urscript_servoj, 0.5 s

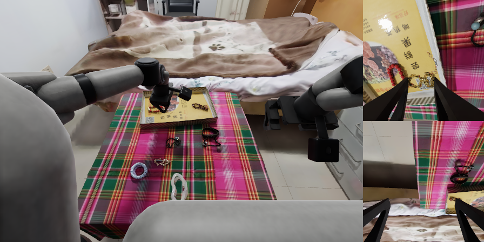R joints 49 97 99 -141 18 -51 -89, 348 -200 216, 32 -1 -95, 2 100 -1, 89. L joints -55 40 -58 -99 -21 35 -73, 564 135 93, 14 -2 -99, -97 18 -14, 34. Torso joints 320. Base. Camera 64 62 528, 70 1 -72, 0 -100 -1
servoj([0.8608, 1.7009, 1.7236, -2.4540, 0.3095, -0.8964, -1.5537]) # right
rq_move(2) # right
servoj([-0.9549, 0.7020, -1.0108, -1.7224, -0.3619, 0.6054, -1.2686]) # left
rq_move(157) # left
set_torso([0.320])
set_base([0.000, 0.000, 0.0000])

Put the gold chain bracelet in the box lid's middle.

servoj([-0.9461, 0.5169, -0.9274, -1.4813, -0.4400, 0.5228, -1.2746]) # left
rq_move(175) # left
set_base([0.000, 0.000, -0.0011])
